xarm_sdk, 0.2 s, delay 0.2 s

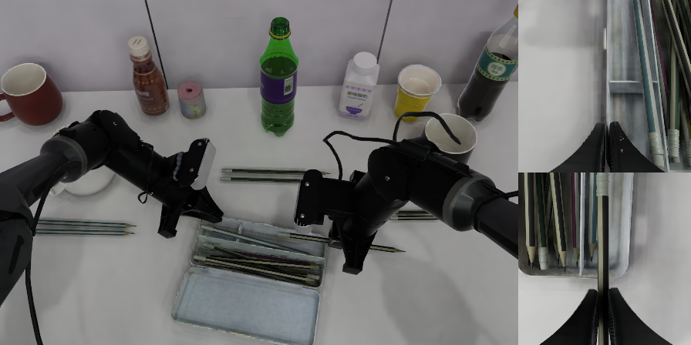R 313 -105 62, 7 22 -97, 99 -17 3, 6. L 372 81 28, -15 -65 -75, -98 21 2, 2. Camera 5 1 713, 55 1 -84, 0 -100 -1
right.set_servo_cartesian([312.9, -105.3, 61.6, 178.0, -13.1, 80.9])
right.set_gripper_position(50)
left.set_servo_cartesian([372.4, 80.8, 28.4, 178.6, -41.7, -101.0])
left.set_gripper_position(17)

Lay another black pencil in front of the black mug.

right.set_servo_cartesian([327.8, -170.0, 56.5, 175.5, -13.4, 84.9])
right.set_gripper_position(0)
left.set_servo_cartesian([372.5, 80.8, 28.5, 178.6, -41.6, -101.0])
left.set_gripper_position(0)
